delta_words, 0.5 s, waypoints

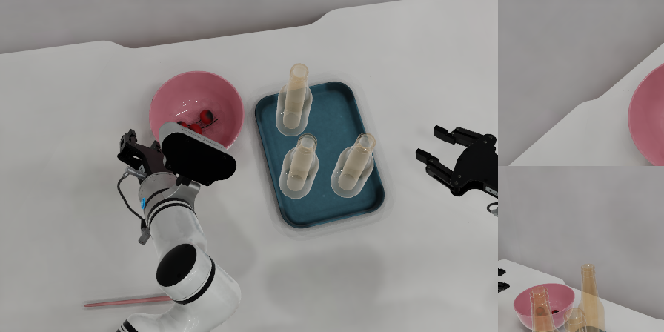R 246 826 300, -73 36 59, 63 2 77, 35. L -153 903 331, -30 65 70, 78 59 -20, 34. Camera 1033, 0 95 31, 100 0 0

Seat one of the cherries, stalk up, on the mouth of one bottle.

R right 14 down 13 away 7 tipaway 3 ccw 12 tipleft 1 close 1 L right 23 down 15 away 2 tipnear 12 cw 17 close 1
